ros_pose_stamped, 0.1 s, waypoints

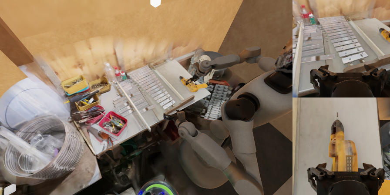R 504 -69 49, 26 0 -97, -3 -100 -1, 102. L 295 344 156, 77 -21 -60, -25 -97 2, 102. Camera -75 755 1079, 51 -28 -81, -49 -87 -1
right_pose: {position: {x: 0.5042, y: -0.0692, z: 0.0485}, orientation: {x: -0.992, y: 0.017, z: -0.129, w: 0.003}}
right_gripper: {position: 0.1018}
left_pose: {position: {x: 0.2949, y: 0.3442, z: 0.1557}, orientation: {x: 0.888, y: -0.109, z: 0.443, w: 0.064}}
left_gripper: {position: 0.1018}

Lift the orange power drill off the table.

right_pose: {position: {x: 0.5079, y: -0.0710, z: 0.0206}, orientation: {x: -0.992, y: 0.017, z: -0.128, w: -0.001}}
